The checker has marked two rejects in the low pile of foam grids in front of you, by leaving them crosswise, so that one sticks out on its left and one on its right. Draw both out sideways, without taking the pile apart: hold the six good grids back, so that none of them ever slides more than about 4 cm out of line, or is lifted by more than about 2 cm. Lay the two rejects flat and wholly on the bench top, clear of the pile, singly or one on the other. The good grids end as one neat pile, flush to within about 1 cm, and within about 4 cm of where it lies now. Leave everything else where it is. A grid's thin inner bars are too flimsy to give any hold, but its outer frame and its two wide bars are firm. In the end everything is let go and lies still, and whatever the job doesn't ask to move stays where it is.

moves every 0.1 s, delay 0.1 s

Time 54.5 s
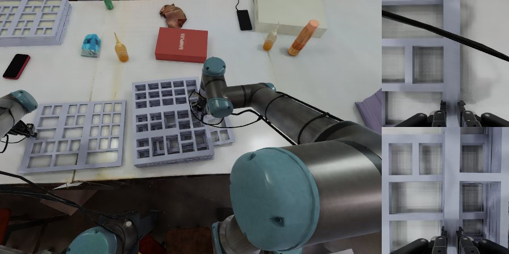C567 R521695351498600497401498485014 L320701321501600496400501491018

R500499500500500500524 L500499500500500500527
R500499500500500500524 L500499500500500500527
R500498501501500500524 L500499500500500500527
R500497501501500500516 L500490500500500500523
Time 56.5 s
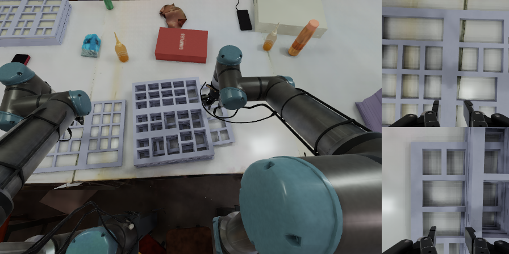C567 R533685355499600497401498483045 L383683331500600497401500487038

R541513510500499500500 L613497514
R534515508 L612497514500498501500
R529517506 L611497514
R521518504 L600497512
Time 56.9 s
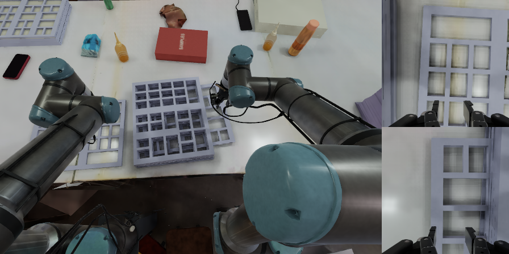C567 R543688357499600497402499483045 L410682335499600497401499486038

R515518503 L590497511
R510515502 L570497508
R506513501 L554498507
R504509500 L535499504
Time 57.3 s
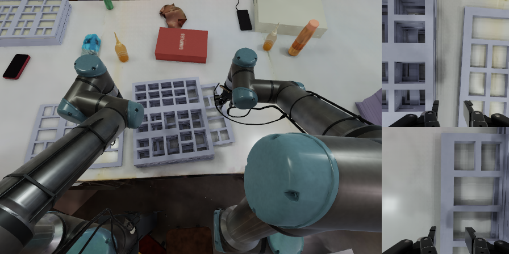C567 R547691358499600498402499482045 L431682338499600497401498485038

R502507500 L522499503
R501505499 L512500502
R501503499 L507500501
R501503499 L504500501
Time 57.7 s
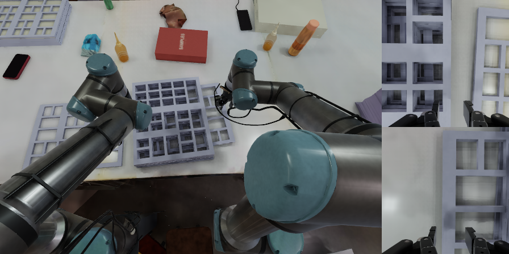C567 R547693359499600498402499482045 L438682339499600497401498485038

R501502500 L502500501
R501502500
hold
hold
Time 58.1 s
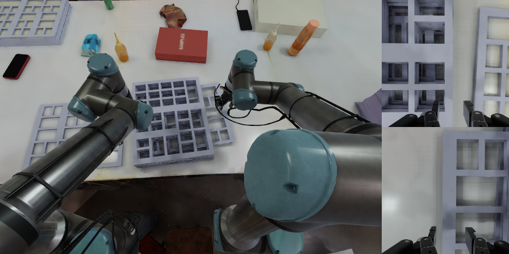C567 R548693358499600497402499482045 L438682339499600497401498485038

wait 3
R500503500 L501506500
R500505501500499499500 L502512499
R500512501 L502523499
R501517501 L502533498
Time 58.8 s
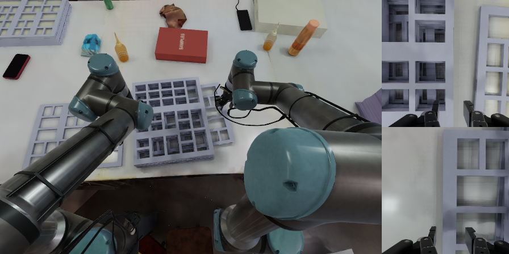C567 R548694359499600497402499482045 L439683339499600497401499485038

R500520500 L501538498
R500521500 L500541498
R500519499 L500537498
R500516499 L500533498
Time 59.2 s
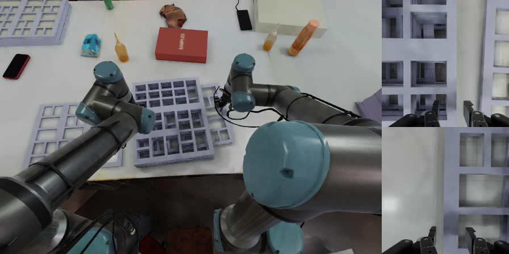C567 R548698359500600497402499482045 L439691339499600497401499485038

R499512499 L500526498
R499509499 L500519498
R499506500501500499460 L500513498500499500462
R499503500501500499460 L499508498500499500462
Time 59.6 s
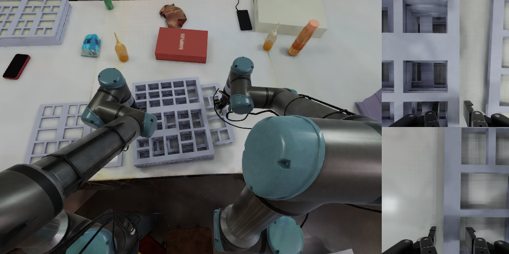C567 R548701359500600497402499482045 L439697339499600497401499485038

R500502500501500499460 L499505498500500500462
L500503498
R500500500500500500468 L500502499500500500473
R500500500500500500482 L500501499500500500487
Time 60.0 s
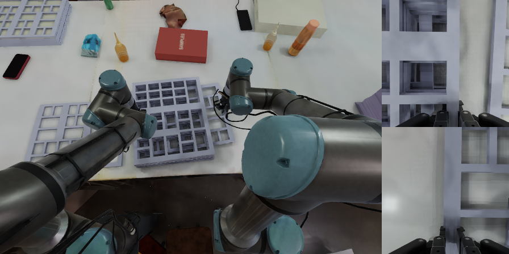C567 R548702359500600498402500482018 L439699339499600497401499485011

R500500499500500500481 L500501499500500500491
R500500499500500500481 L500500499500500500491
L500500499500500500491
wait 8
R506498502499500501490 L500497500
R512495502499500502490 L500495500500500499491
R532495505499500503490 L500493501
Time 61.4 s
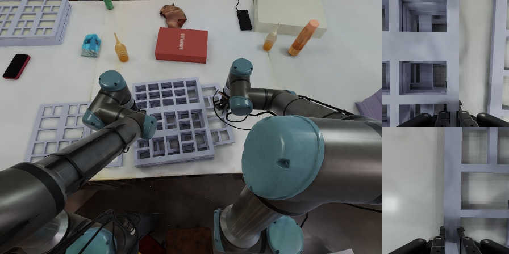C567 R548702358500600498402500482018 L439699338499600497401499485009

R551496508500500504490 L500492501
R571497511500500503490 L499494501
R585499513 L499495501
R595499514 L499497501
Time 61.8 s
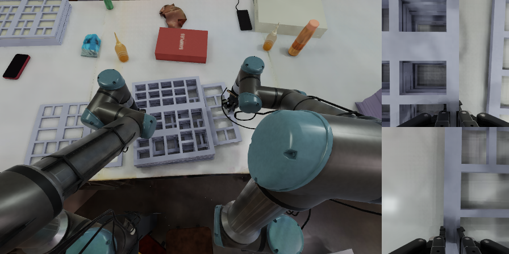C567 R559701360498600497402497482018 L439697338500600497401499485009

R600500514
R603501514
R604501514
R605502514
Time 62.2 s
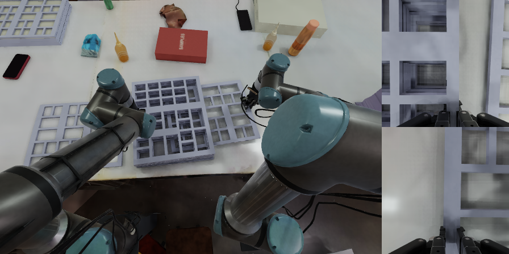C567 R581701364497600498402496482018 L439697338500600497401499485009

R605502514
R604502513
R602502513
R595502512
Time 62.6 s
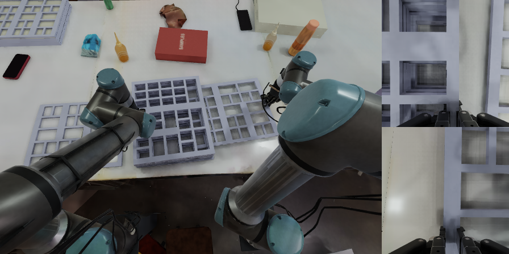C567 R606701368497600498402496482018 L439697339500600497401500485009

R588502511
R575503509 L501506499
R564504507500500498490 L500511499
R548504505 L500514499
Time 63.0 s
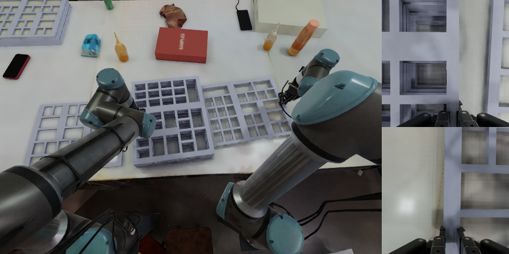C567 R627701372497600498402497482018 L439697339500600498401500485009

R535505504500500497490 L500516499
R523504502 L500513499
R514503501 L500509499
R508502501 L500506499
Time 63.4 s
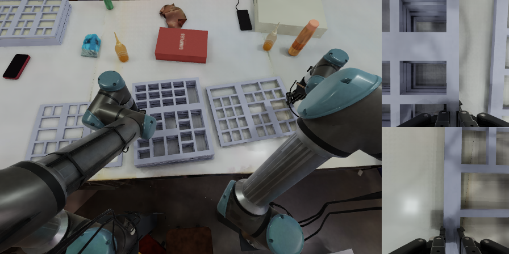C567 R636702373499600498402498481018 L439700339500600498401500485009

R505502500 L500504499
R503501500 L500503499
R502501500 L500502499
hold
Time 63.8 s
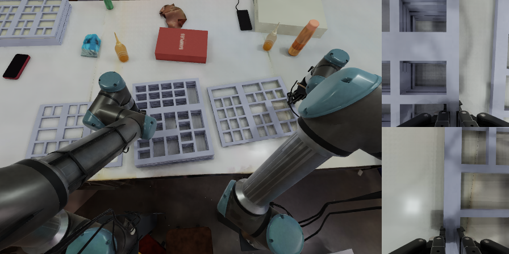C567 R638702373500600498402499481018 L439701339500600498401500485009

hold
hold
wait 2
R499500500500500500527 L500499500500500500529
R499500500500500500527 L500499500500500500529
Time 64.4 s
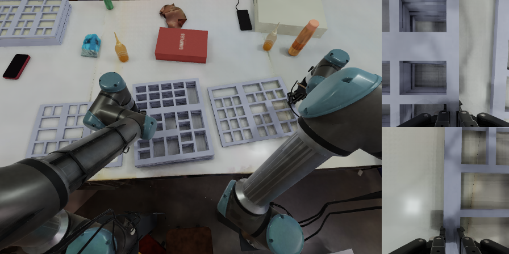C567 R638702373500600498402499482018 L439701338500600497401500485009

R499499500500500500527 L500499500500500500529
R499499500500500500527 L500498500500500500529
R499494500500500500520 L500491501500500500521
R499488500500500500505 L500484501500500500506
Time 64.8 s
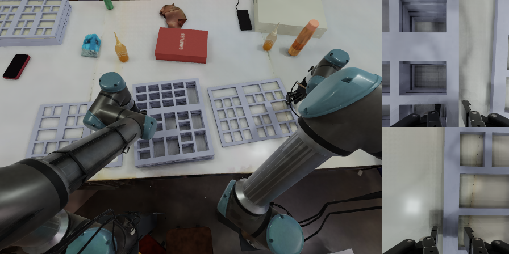C567 R638702373500600498402499482043 L439701338500600497401499485035

R500473500 L500463501
R500458501 L500445501
R500441501500500500540 L498426500500500499540
R500427500500500500540 L495412499500500499540
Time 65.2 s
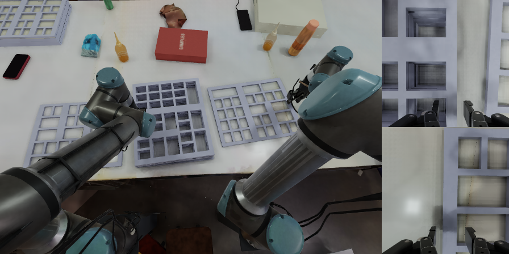C567 R638697373500600497402499482045 L439694338500600497401499485038

R500422499500500500540 L482409496500500500540
R500420497500500500540 L469409493500500500540
R500428495500500500529 L461421491500500500539
R500436493500500500514 L456433490500500500524
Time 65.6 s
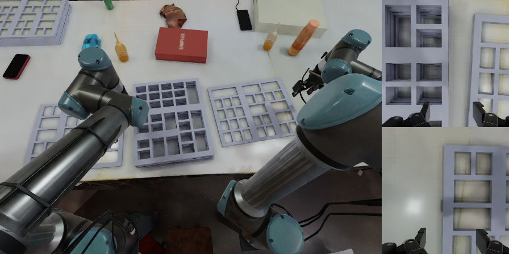C567 R638680373499600497402499482079 L436673338500600497401500485071

R501451492 L462450491501500500510
R501464493 L469464493501500500510
R501477495 L479477495
R501486497 L487487498
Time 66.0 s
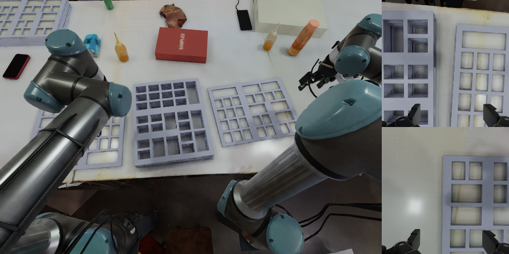C567 R638667371499600497402499482087 L427659335500600497401500485088

R501492498 L493493499
R501495499 L497497500
R501497499 L498498500
hold
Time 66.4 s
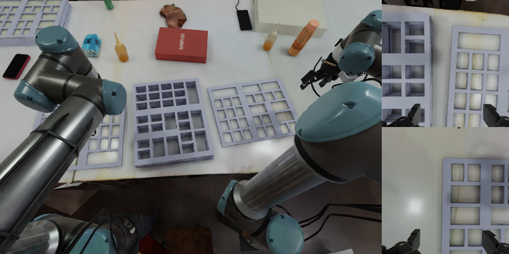C567 R638665370499600497402499482087 L425657335500600497401500485088

hold
hold
hold
hold
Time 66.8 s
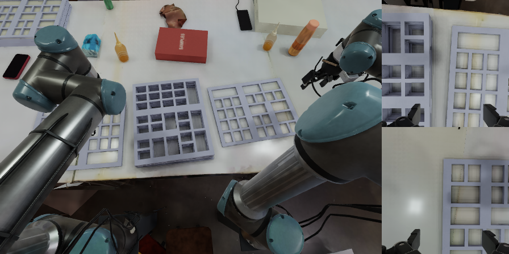C567 R638664370499600497402499482087 L424657335500600498401500485088

hold
hold
hold
hold
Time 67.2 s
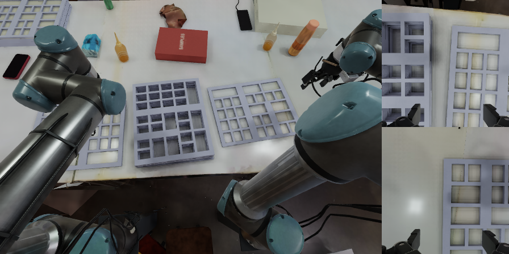C567 R638664370500600498402499482087 L424657335500600498401500485088

hold
hold
hold
hold
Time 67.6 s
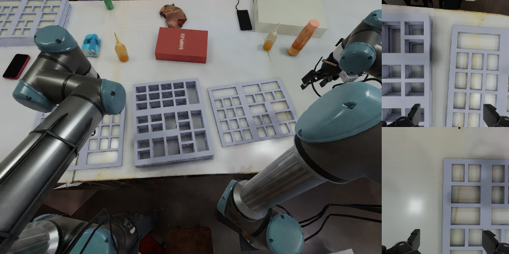C567 R638664370500600497402499482087 L424657335500600498401500485088

hold
hold
hold
hold
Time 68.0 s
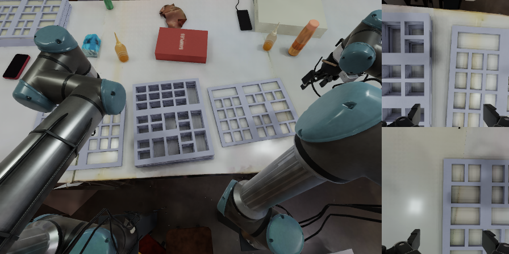C567 R638664370499600497402499482087 L424657335500600498401500485088

done
